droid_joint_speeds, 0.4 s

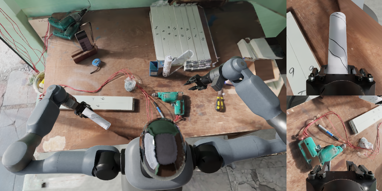R joints -97 -11 81 112 27 28 -72, 388 -222 257, 14 50 -85, 50 71 50, 39. L joints 92 7 -47 -97 -18 -33 76, 321 394 55, -14 -36 -92, -80 59 -11, 48. Camera -28 53 1201, 37 -1 -93, -6 -100 -1

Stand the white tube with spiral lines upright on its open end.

[0.00, 0.00, 0.00, 0.00, 0.00, 0.00, 0.00, 0.62, -0.05, -1.01, -0.83, -0.48, 0.62, -0.03, 0.47, 0.94]
